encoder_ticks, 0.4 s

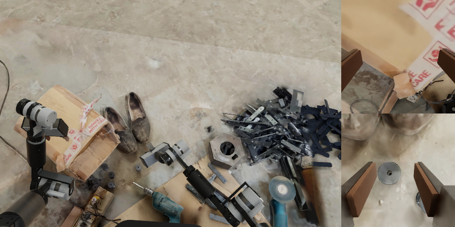R joints 143 -112 -135 -36 21 58 7, 553 99 68, 41 32 -86, 61 -79 0, 36. L joints -127 -90 101 -111 -13 146 -21, 491 470 335, 2 -2 -100, 2 -100 2, 74. Camera 79 -25 1445, 45 2 -89, 7 -100 1
3680,773,513,1635,2282,2713,2132,36,600,1025,3200,783,1894,3706,1805,74

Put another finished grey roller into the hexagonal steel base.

3685,762,509,1656,2288,2698,2116,37,600,1025,3200,783,1894,3706,1805,74
